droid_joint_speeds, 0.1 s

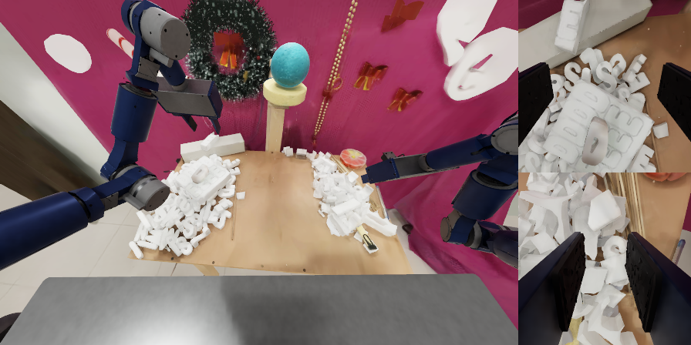R joints -54 62 98 -137 51 138 20, 464 -345 127, 47 8 -88, 18 -98 0, 26. L joints -152 -110 118 -84 -9 125 -30, 608 172 215, 37 -6 -93, -18 -98 0, 74. Torso joints 281. Base. Head 0 49. Camera 120 2 550, 66 -1 -75, -1 -100 0

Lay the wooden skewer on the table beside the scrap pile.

[0.01, 0.01, -0.02, 0.14, 0.00, 0.00, 0.02, 0.71, 0.00, 0.00, 0.00, 0.00, 0.00, 0.00, 0.00, 0.13, 0.000, 0.000, 0.000, 0.00, 0.00, 0.00]
